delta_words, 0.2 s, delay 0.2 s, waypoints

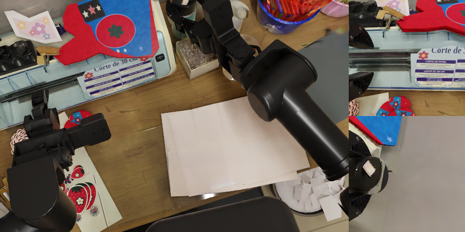R 17 1004 448, -49 43 76, 84 0 54, 54. L -284 1019 208, -20 77 61, 23 64 -73, 40. Camera 1172, 0 98 17, 100 0 0

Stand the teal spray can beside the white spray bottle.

R left 2 up 3 away 2 tipaway 1 close 40 L right 1 near 1 tipaway 0 close 1
